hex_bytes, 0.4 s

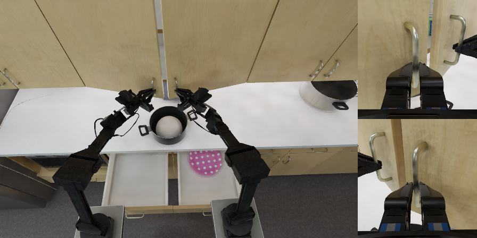R -15 760 655, -70 2 72, 72 0 70, 8. L -132 758 653, 64 0 77, 77 0 -64, 8. Camera 1179, -1 84 54, 100 1 0

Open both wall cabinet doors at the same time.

7FB7035518CC7F67F6FFF8058E85527407FB805FFF
